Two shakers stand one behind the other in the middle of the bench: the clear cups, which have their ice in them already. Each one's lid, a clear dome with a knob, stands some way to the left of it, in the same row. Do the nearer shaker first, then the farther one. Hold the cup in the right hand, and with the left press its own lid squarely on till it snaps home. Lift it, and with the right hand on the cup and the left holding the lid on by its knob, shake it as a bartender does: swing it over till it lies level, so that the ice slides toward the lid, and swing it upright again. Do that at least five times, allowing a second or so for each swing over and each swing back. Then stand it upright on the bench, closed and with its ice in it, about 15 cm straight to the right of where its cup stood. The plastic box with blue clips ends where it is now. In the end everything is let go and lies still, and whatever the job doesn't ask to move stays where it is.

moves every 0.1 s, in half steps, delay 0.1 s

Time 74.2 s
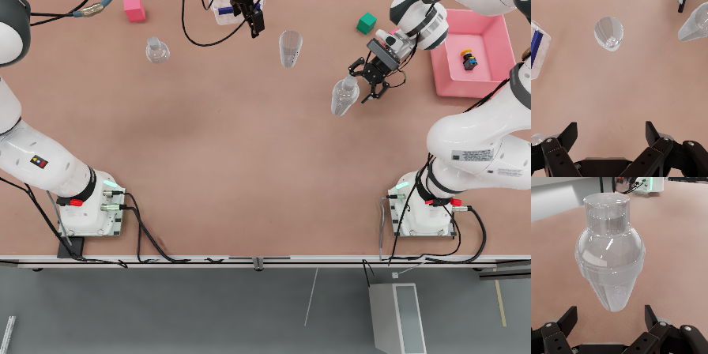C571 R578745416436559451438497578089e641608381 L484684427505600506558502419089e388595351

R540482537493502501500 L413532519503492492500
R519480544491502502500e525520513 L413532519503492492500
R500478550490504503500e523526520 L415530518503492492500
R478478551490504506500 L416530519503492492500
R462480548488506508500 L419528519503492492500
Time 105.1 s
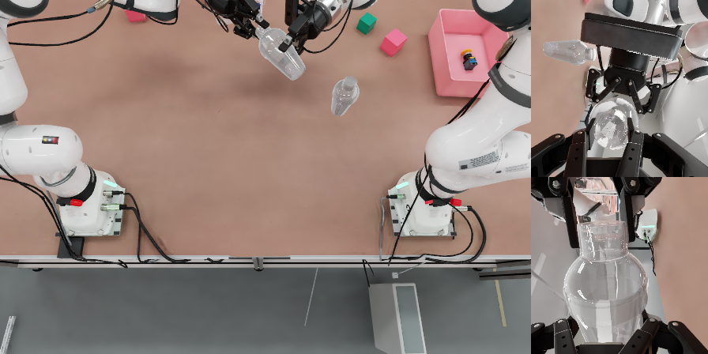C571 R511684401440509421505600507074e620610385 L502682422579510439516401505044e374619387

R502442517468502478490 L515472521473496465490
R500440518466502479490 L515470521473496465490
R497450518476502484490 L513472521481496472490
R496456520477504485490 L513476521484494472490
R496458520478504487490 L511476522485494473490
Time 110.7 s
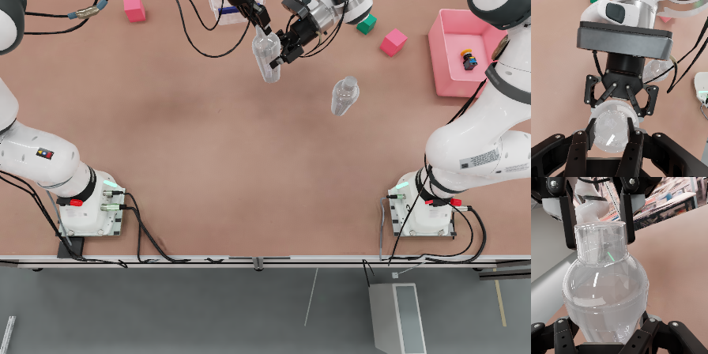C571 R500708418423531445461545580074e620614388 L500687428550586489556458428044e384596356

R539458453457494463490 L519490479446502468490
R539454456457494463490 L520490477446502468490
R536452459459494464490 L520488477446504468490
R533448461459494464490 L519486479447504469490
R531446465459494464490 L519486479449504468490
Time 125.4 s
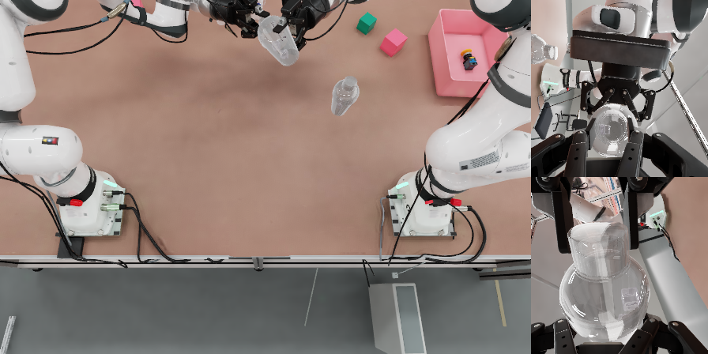C571 R508671403440497420522596480074e619610385 L503676425579475443490405529044e374631395

R512494511488500489490 L501502492486504499490
R512498511493500492490 L501504492490504501490
R513500510495500494490 L501504492493504504490
R513502510 L501504492495504504490
R513502510 L501504492495504504490
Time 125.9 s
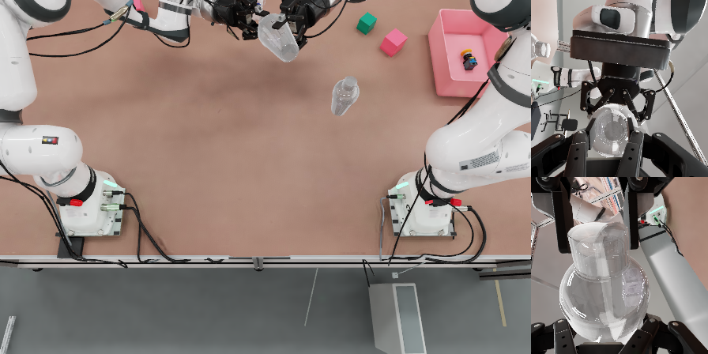C571 R508670403439496421524594476074e619610385 L503676426578470444487406532044e374633396

R513502510 L501504492495504504490
R512504508 L501504492495504504490
R512504508 L501504492494504505490
R515520505512500505490 L502508490509504513490
R518538500526500515490 L501512489522504523490
R519554497541500523490 L502518487537502531490
R519570494550500528490 L501522483548502541490
R518578493556500528490 L502526480553502544490
R516582494558498527490 L502528477555502545490
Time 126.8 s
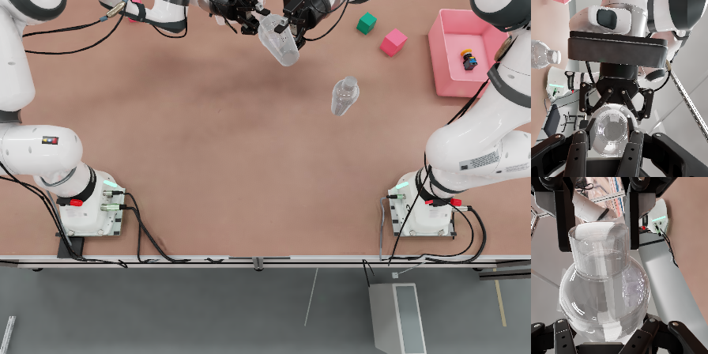C571 R508675403438500421510599492074e620610385 L503676427580488441497401515044e375627393

R513584497559500526490 L500532476553500547490
R511584498559500523490 L499532477553500547490
R505584503559500523490 L496532477552500545490
R502580506559500523490 L495532478552498545490
R499576511558500521490 L493530480551498544490
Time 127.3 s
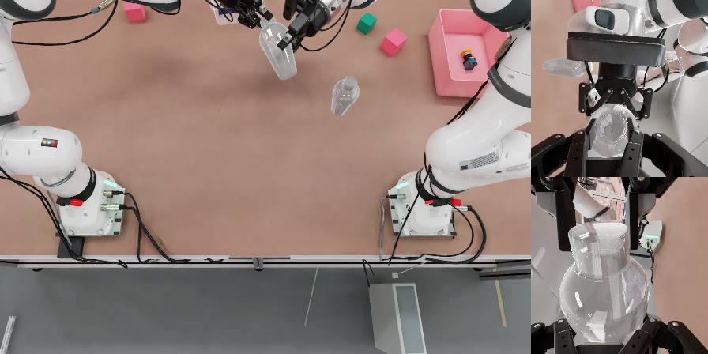C571 R508686404436512424489596524074e619610385 L504679427578524443517403482044e378615383

R497572515558500521490 L492528481551496544490
R494568521558500521490 L490526482551496544490
R493564522558500521490 L488524484551496544490
R489560528556500523490 L487524485549494542490
R488556529555500521490 L485522486548494543490
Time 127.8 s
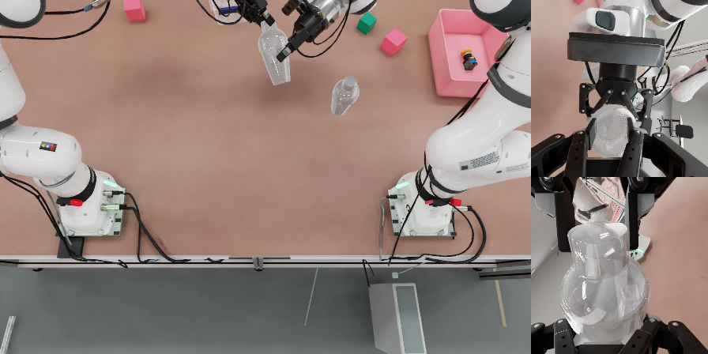C571 R506697408431523431473580554074e619610385 L504682428570556456535419452044e382605372

R486552533555500521490 L482522489546492542490
R483548536554500523490 L480520489546492542490
R480544538552500524490 L477518491547490539490
R476540539551500525490 L475518492545490537490
R474534541549500526490 L474516494545490537490
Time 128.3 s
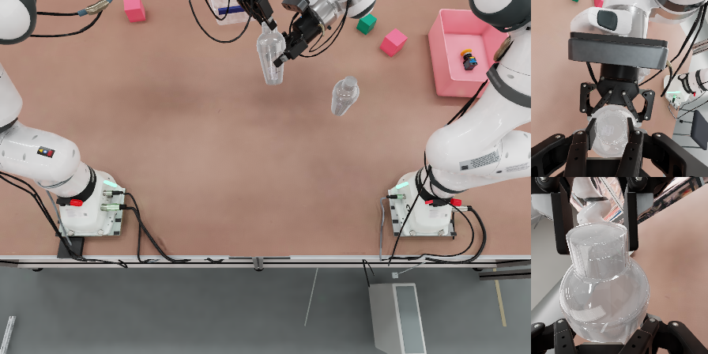C571 R503704414427532440463555575074e619611385 L505684429558578477548445432044e385599362

R471528543549500526490 L472514495545490537490
R471522546548500528490 L470510496544490536490
R469518547548500528490 L470508499546488535490
R469512550548500528490 L467506502546488532490
R468508551548500528490 L467504502547488531490
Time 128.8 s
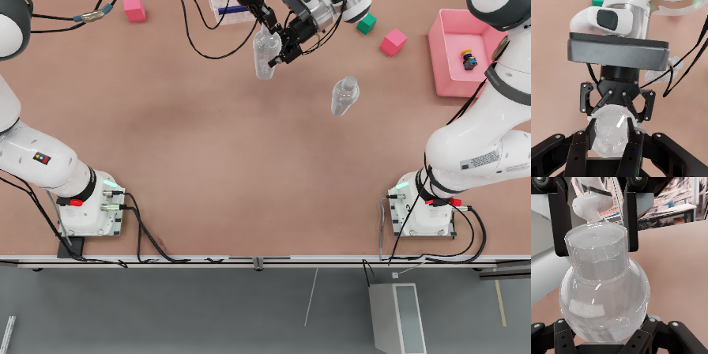C571 R497709423419535452455517588074e618613387 L504686430537592507556483419044e388596353

R477504538533500519490 L470502499532488522490
R487502522518500511490 L472500495518488511490
R496500514507502505490 L475500495507490505527
R499500511 L476500497503490503527
R502500509 L478500495501490502527
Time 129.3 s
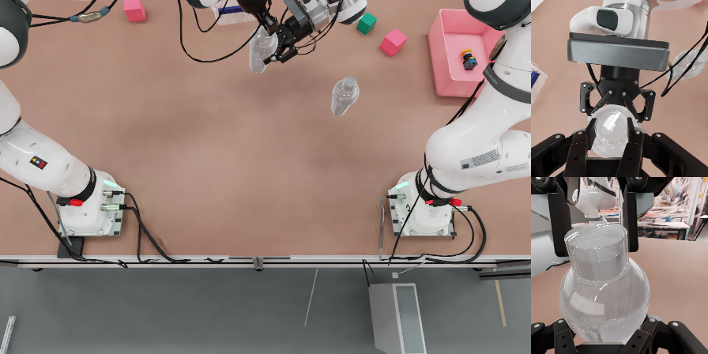C571 R494709427416534457455500589074e618615389 L502687430529594520557499418052e389595350

R507506505 L480496498503490500519
R510510497 L477492504503490500506
R510512494 L478488508503492500500
R510512494 L482488507503494500500
R509512492 L487486509
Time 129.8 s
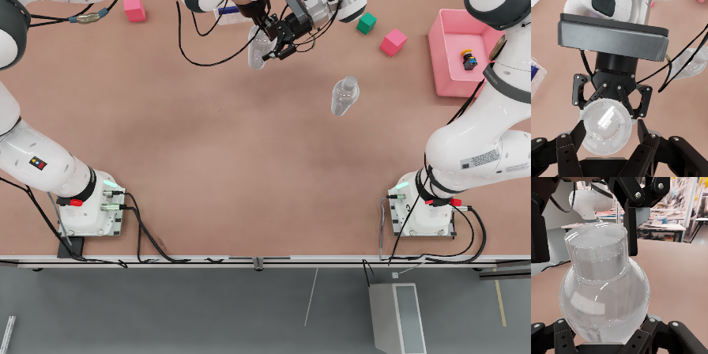C571 R493708429415534459456499590074e618615389 L501688429528594520560499420071e389595349

R508512488 L494484508
R505512485 L499484508
R504510486 L502488506
R504506489 L504496505
R516524500 L497476497500500500518
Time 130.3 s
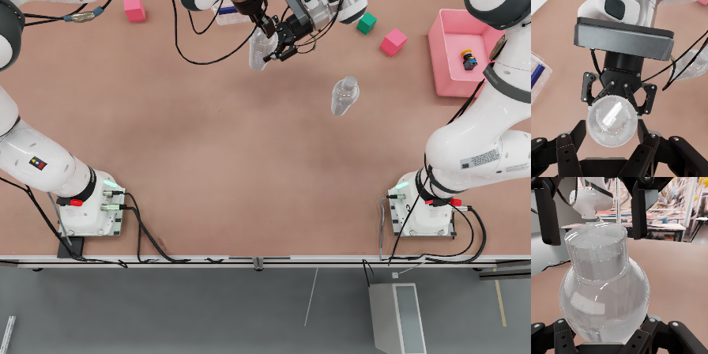C571 R494709428416534458456500590074e619615389 L499686429528593522561500421071e387593347

R525542508502498496490 L489454491500500500518
R544544520 L481428484500500500517
R558540527503498495490 L473410478
R556528526503496495490 L474414475
R564518529502496493490 L475416474
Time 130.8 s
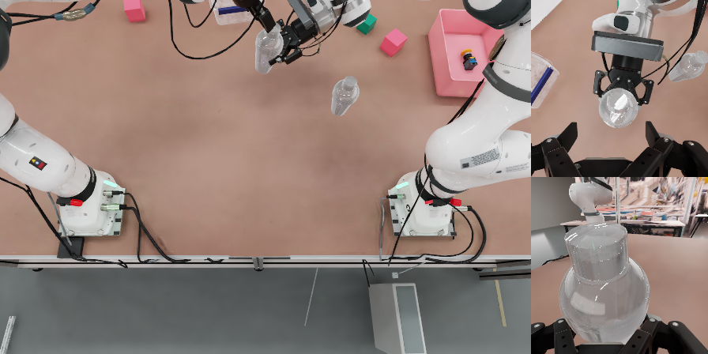C571 R500715431416535459456500590074e620616390 L497677428528593524561502421089e385592343

R573514532503496492490 L476422476494502500500
R581514536503496492490 L484448482492504499500
R586514539505496490490 L494472490492506499500
R589512539505496490490 L502490496493506498500
R588510541505496490490 L507500499493506498500
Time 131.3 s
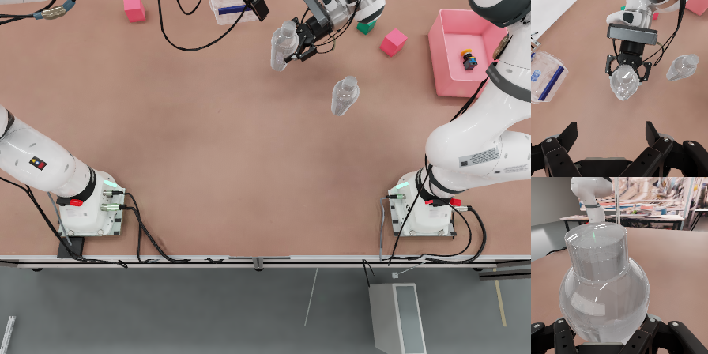C571 R515720438417539460456500590074e625617391 L493665425527593526563504422089e380589336

R588510541505496490490 L507504499492506497500
R586508539506494489490 L507504499492506497500
R588508538506494489490 L507502499493506498500
R588508538505494488490 L508502501496504501500
R589510539504496489490 L510500499
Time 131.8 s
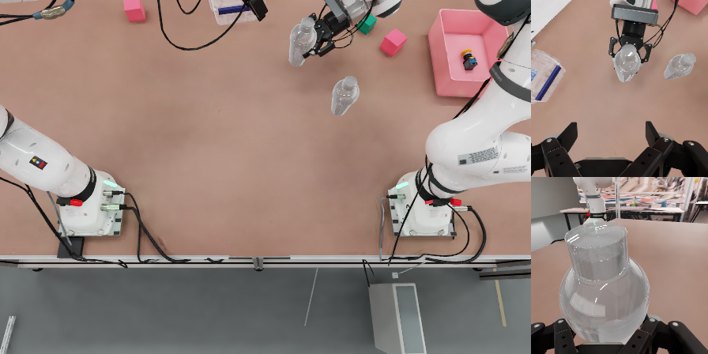C571 R530724446419544461456500590074e629617392 L492665425528593523562501421089e380589336

R588510541504496489490 L513500500
R588510541504496489490 L511500501
R588512541504496489490 L507502505
R586514542504496489490 L503502503
R587516544504496489490
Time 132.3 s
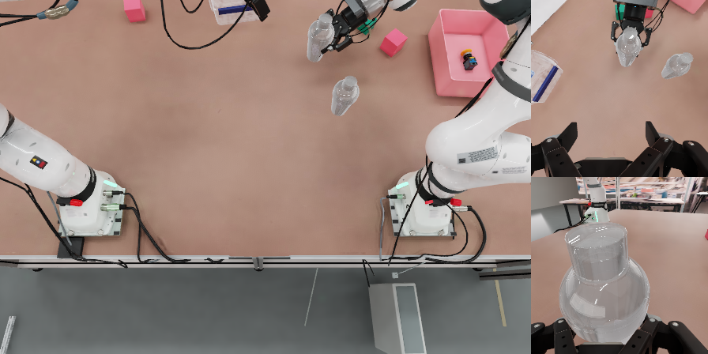C571 R546727453422549462456500590074e633618392 L494665425528594521561500421089e381589337

R578530541503496492490
R565542536502496493490
R543540526502496496490
R524546516
R512546511500494497490
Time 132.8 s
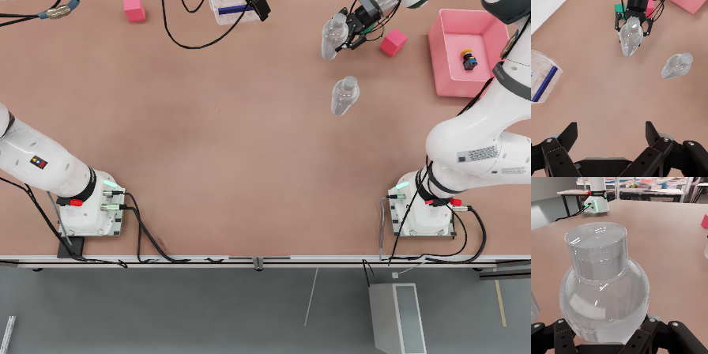C571 R557733459423552463457499590074e636621394 L494665425528594521561500421089e381590337

R508546509500494497490 L496498501
R506536510500496494490
R508534512500496494490
R508530512503496495490
R506530513503496495490
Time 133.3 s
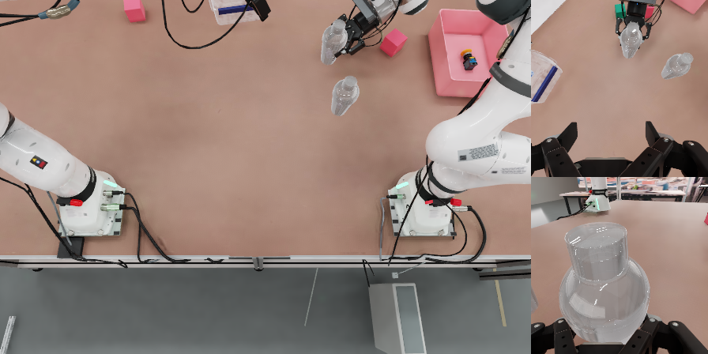C571 R558738458423550462456500590074e637626397 L494665425528594521561500421089e381590337

R505530512503498495490
R505532512502498493490
R505532512503498492490
R505528512503496492490
R505522512503496492490
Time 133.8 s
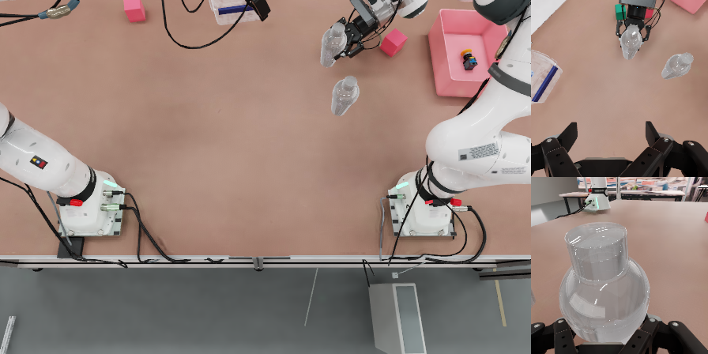C571 R558742458422550462456500590074e637628398 L494665425528594521561500421089e381590337

R505518512503496492490
R505514512505496493490
R505514512505496493490
R506512510503498492490
R506512510502498493490
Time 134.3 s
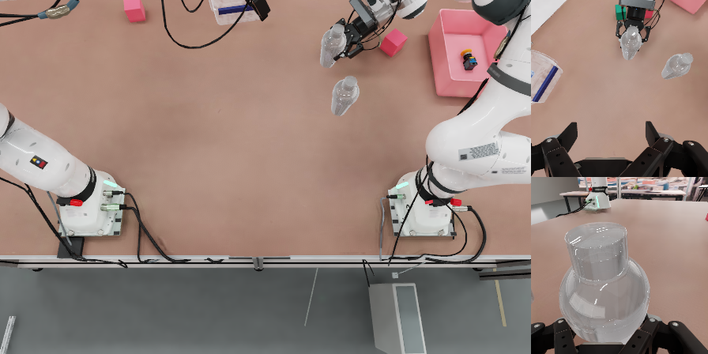C571 R558743458423550462455499589074e637628399 L494665425528594521561500421089e381589337

R505512509502498493490
R504512507500498494490
R504512505
R504510502
R504510502
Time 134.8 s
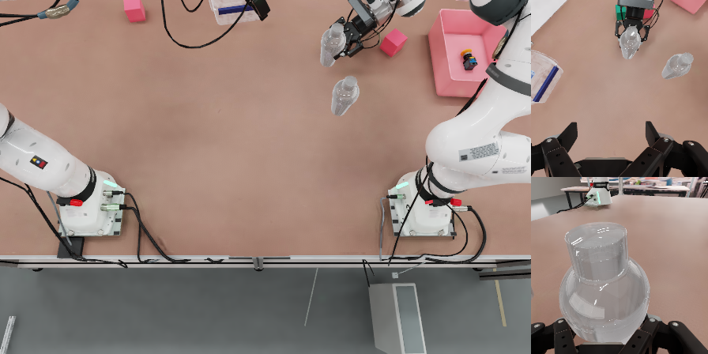C571 R558743460424553461454499589074e636628399 L494665425528594522561500421089e381589337

R506510500
R506510500
R506510500
R506510500
R506510500
R506510500
R506510500
R506510500
R506510500
R506510500
R503508500499502498516
R500504500499502498516
R500504500499502498516
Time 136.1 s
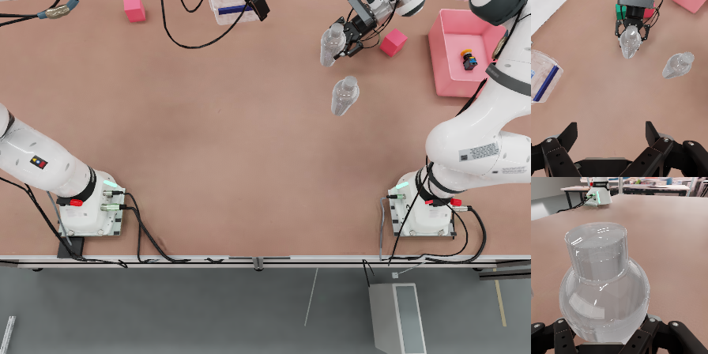C571 R558743460425553461454500589080e636629399 L493665425527594522561501421089e381589337

R497502500500502500509
R515496508
R534490518
R553484528
R563480530
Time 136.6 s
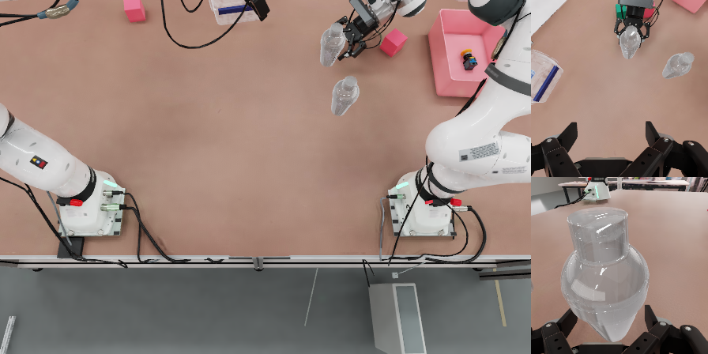C571 R561745462426555463455500589089e636629399 L493665425527594522561501421089e381589337

R562470526495498507500
R555466524495498507500
R543464519495500507500
R541452517495500507500
R544440518495500507500
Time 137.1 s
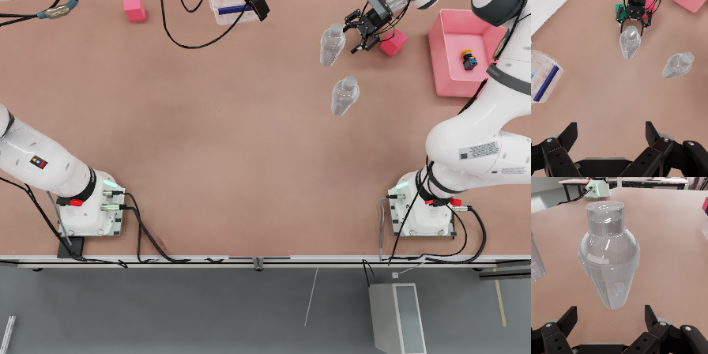C571 R574743469426556463455499589089e640631400 L493665425527594522561501421089e381589337

R533446511494500505500
R521458503494500505500
R506470495494500505500
R498476489494498505500
R497478487494498505500
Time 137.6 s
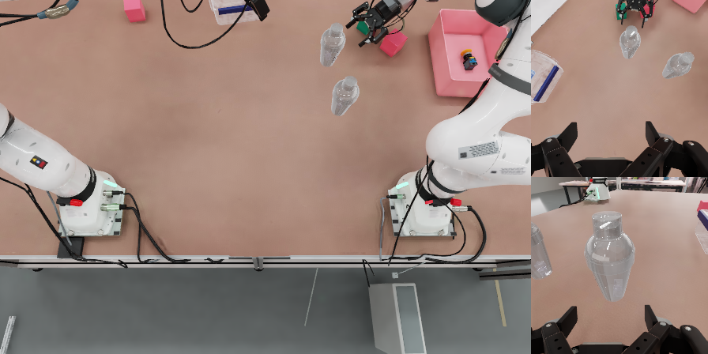C571 R578739471425555463455499589089e642631399 L493665425527594522561501421089e381589337

R495478488495498504500
R496482493
R498484494
R499488496
R500490497
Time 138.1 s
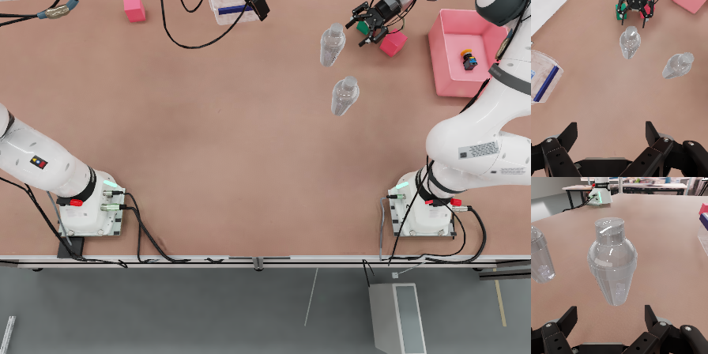C571 R577737470425553461454500589089e642631399 L493665425528594522561501421089e381589337

R502494499
R500496497
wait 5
R502502496
R502502496
R502502496
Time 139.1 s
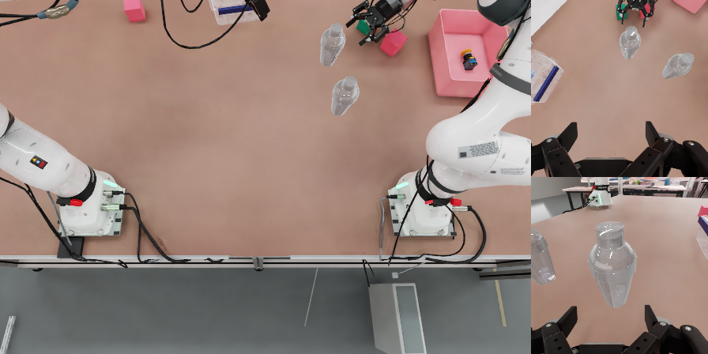C571 R578736470425553461454500589089e642631399 L494665425528594522561501421089e381589337

hold
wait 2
R503502503
R503502503
R500502503
R500502503
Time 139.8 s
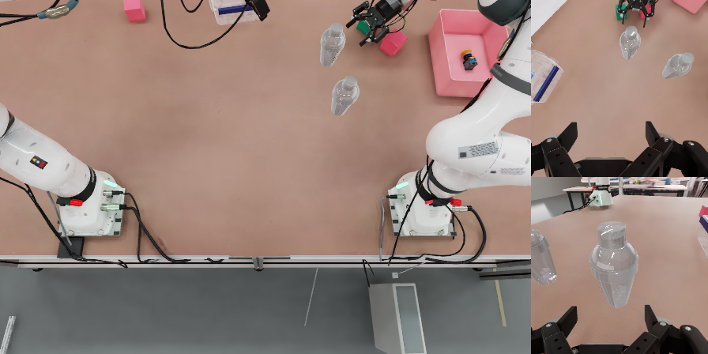C571 R578736470425553461454501589089e642630399 L494665425528594522561501421089e381589337

hold
hold
hold
hold
hold
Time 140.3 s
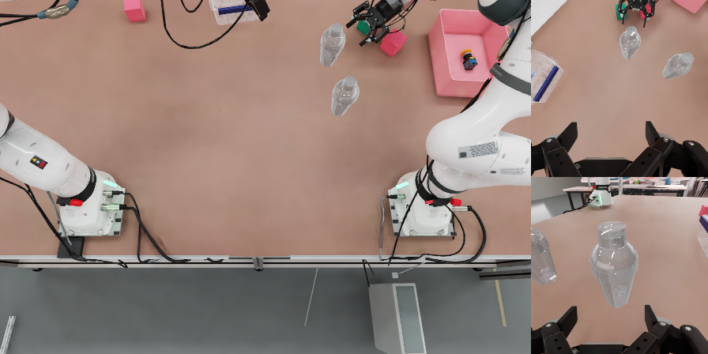C571 R578736470425553461454501589089e642630399 L494665425528594522561501421089e381589337

hold
hold
hold
hold
hold
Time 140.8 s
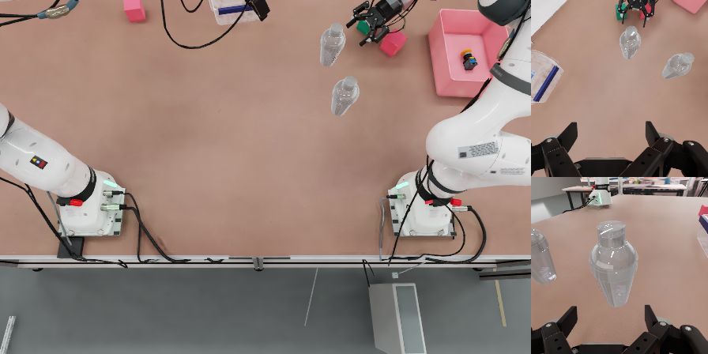C571 R578736470425553461454500589089e642630399 L494665425528594522561501421089e381589337

hold
hold
hold
hold
hold
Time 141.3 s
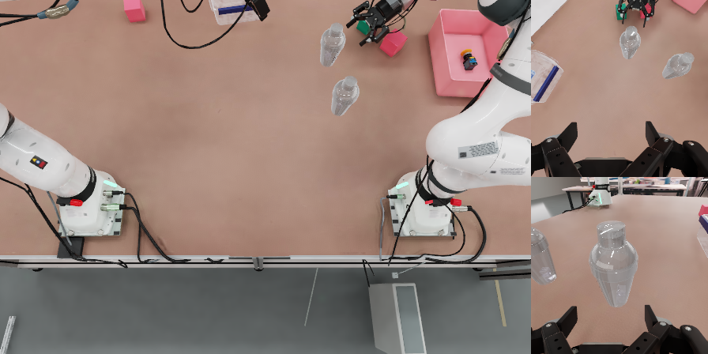C571 R578736470425553461454500589089e642630399 L494665425528594522561501421089e381589337

done
